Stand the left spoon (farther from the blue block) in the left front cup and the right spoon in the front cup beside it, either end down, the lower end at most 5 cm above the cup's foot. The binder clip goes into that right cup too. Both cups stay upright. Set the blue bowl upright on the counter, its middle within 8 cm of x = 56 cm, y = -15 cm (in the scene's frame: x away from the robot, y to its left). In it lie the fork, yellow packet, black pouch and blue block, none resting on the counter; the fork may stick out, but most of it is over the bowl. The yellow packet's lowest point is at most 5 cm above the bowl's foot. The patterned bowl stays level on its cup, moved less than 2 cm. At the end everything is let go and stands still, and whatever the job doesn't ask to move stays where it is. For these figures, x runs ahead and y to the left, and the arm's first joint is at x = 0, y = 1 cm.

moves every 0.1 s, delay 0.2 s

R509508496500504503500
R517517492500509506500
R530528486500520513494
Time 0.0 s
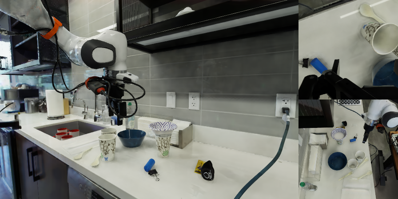C505 R464539404491597522443477578089e397444298

R539536483500530518494
R543539483500537522485
R542538486500541525489
R539534491499543526479
R537530494499544527488
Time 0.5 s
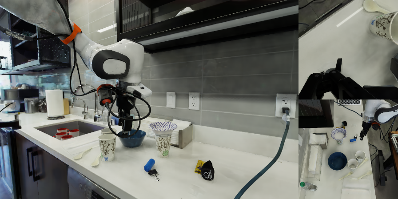C505 R473550397480594527472468591076e404444303

R535527495499544527478
R533525495499543528487
R533525493499543529482
R535526492499543529490
R538529490499543529492
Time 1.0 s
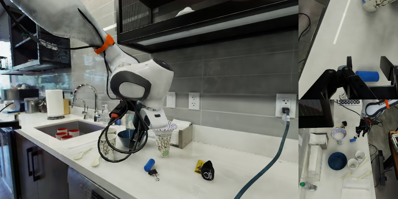C505 R486562392469586542533469589050e416446311

R541531489499542529500
R541531490500537526500
R539530491500532523500
R533525495500524518500
R526521498500518514500
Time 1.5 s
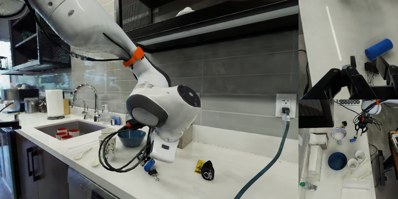C505 R498574386469575558580487559041e428450317

R518514503500511509500
R512509505500507507500
R508502506501505505500
R506498505501503504500
R505496504501503503500
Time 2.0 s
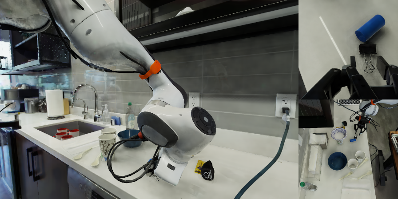C505 R505583384471572563590498544041e437455321

R505495504501502503500
R504495503501502503500
R504495503501502503500
R504496502
R503498501
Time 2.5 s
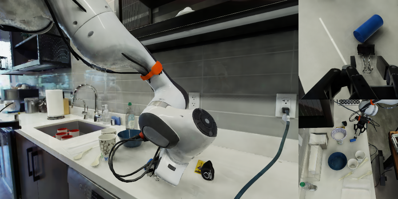C505 R505583385471571564590499543041e438455322

hold
hold
hold
hold
hold
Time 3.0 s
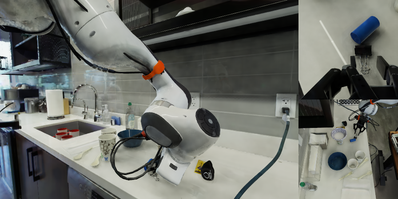C505 R506582385470570565591501541041e438456322

hold
R500505500
R500511501
R501514501500501499500
R501516501
R502515501
R503513500500499497500
R503510500500499497490
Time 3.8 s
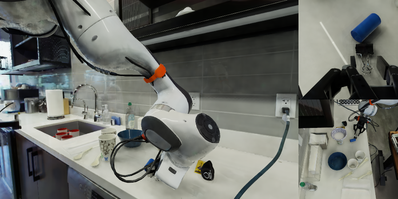C505 R506585385470570565592503540041e440457323

R503508500500499496490
R503506500500499496462
R503505500500498496470
R503504500500498496472
R503505500500498496481
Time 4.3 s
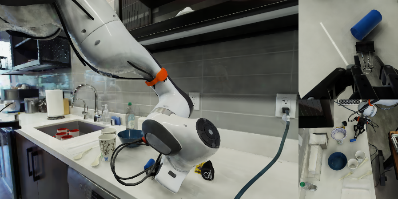C505 R506587385470569565592503539024e441458324

R503497497499499497484
R503489494499499497484
R503480488499500498484
R502470483
R501466480
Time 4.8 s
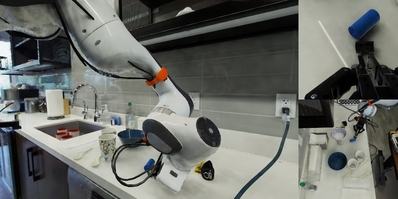C505 R507587385471570565592501540016e441458323

R498464480
R493472485
R489481489499500503490
R487489492499500504490
R486493493498499504490
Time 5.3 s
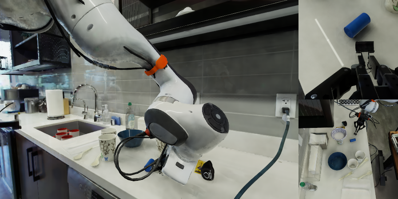C505 R512578381474571566592496540016e438455320

R487494493498499504490
R488493494498500504490
R490493495499500503490
R493493496
R495495498
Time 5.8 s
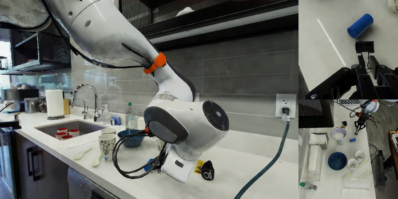C505 R510578380472571565591499541016e437454319

R498498499
hold
R501502501
R501502501
R501502501
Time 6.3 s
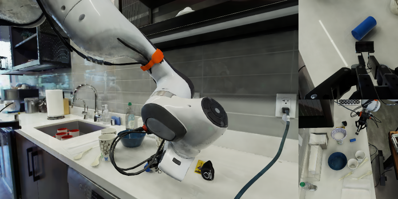C505 R508576379471571565591500541016e435453318

R501502501
R501502501
R501502501
R501502501
R502502501
R502502501
R502502501
R502502500
R502501500
R503501500
R503500501
R503500501
R502500501
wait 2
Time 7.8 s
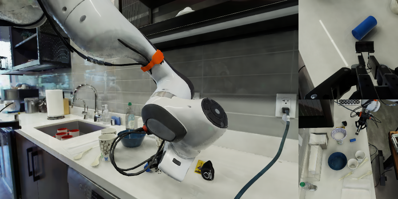C505 R508576379471571565591500541016e435453318

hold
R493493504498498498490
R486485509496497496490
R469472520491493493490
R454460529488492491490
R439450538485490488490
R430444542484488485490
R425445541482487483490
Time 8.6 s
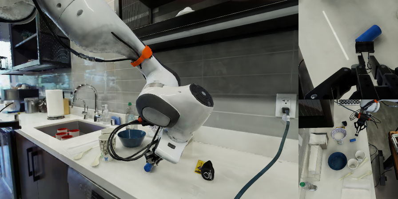C505 R502571386470578555587499549016e429451317

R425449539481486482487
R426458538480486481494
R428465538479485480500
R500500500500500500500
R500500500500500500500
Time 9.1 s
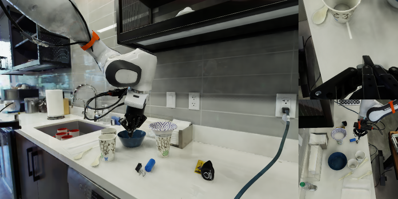C505 R477552405479593529574496567001e411445310

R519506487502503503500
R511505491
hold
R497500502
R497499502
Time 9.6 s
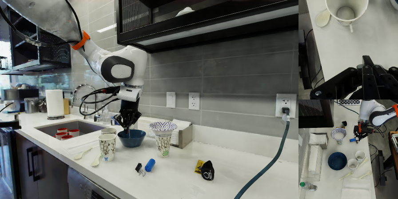C505 R474551407482595525574496567001e409445309

R503508496502500502500
R509516490504502504500
R517527481507507509514
R524537474509511512514
R525539473510513514527
R523537475510514514518
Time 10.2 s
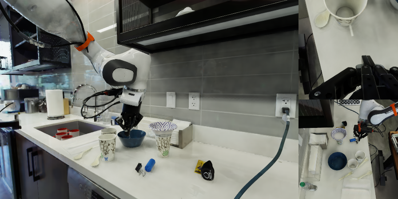C505 R476554405478593530576498565007e411445311

R522537476511516515528
R521538476512517517522
R521538474512516516514
R521538473511514515505
R517531478508510511500
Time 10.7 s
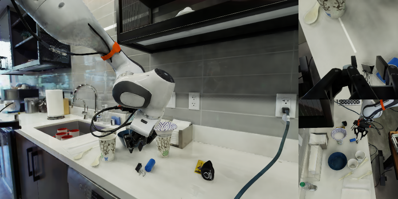C505 R486568396469582547587505549041e420447315

R513524485506506508500
R508515494504503505500
R504509499503501504500
R502503501502501503500
hold
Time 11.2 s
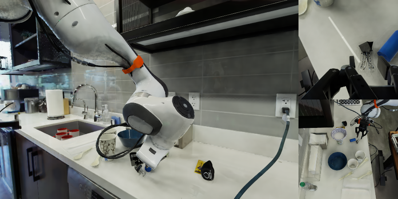C505 R492580389466575557591512539043e429451319

hold
R500497499
R499498499
R499498498
R500499498
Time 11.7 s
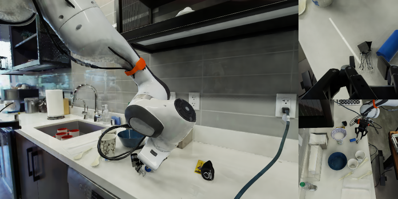C505 R492580389465574558591513539043e431452320

hold
hold
hold
hold
hold
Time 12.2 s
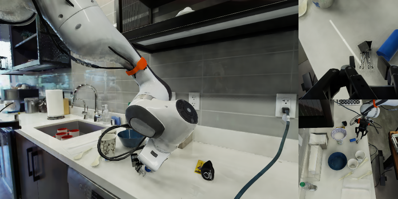C505 R492580389465573559591513539043e431452320

R500507501
R500513501
R500517501
R501519501
R502517501
R504515501
R504512501
R504510501
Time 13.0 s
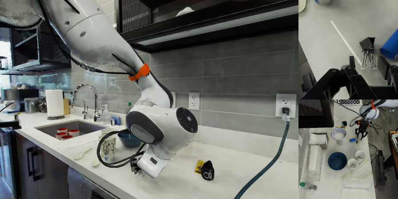C505 R491585389463572559591514539043e433453322

R504507501499500498490
R504506501499500497490
R504504501499501497460
R504504501499501498467
R503504501498501498469
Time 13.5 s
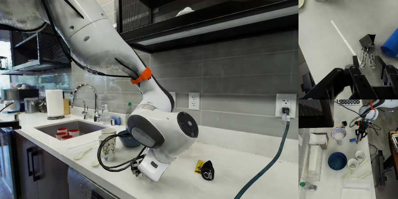C505 R491587389463572559591514540032e435454323

R503504501498501498476
R501496500498501498476
R499488499499501499476
R495477497
R491466495
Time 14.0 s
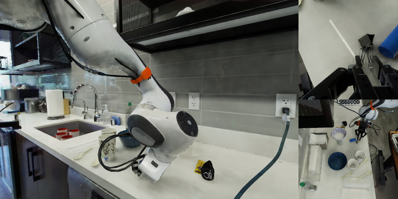C505 R492587389464572559591513539025e435454323

R488461494
R484460492
R483470492
R483480492498500503490
R484488492498500503490
